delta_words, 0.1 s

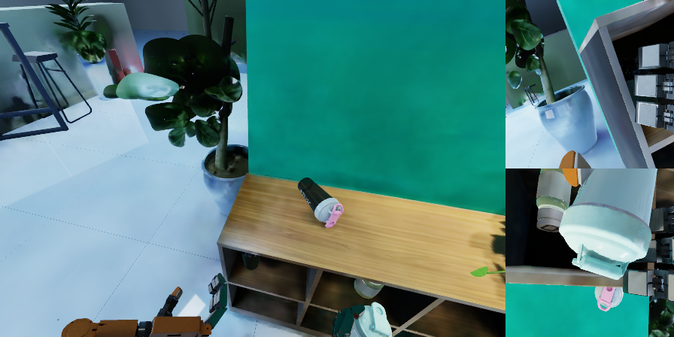R 331 753 179, 55 21 81, 53 66 -53, 56, tips -129 -43 140, -171 -123 125, -141 -147 126, -106 -164 118. L -218 788 317, -26 2 97, 90 -37 25, 81, tips -133 51 135, -174 143 126, -149 171 125, -122 196 113. Base. Camera 935, 0 63 77, 100 0 0

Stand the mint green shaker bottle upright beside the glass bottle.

R right 5 down 39 away 16 tipnear 1 ccw 5 tipright 8 close 1t500500500i500500500m499499500r500500500 L right 0 tipaway 0 close 1t500500500i500500500m500500500r500500500 B500500499
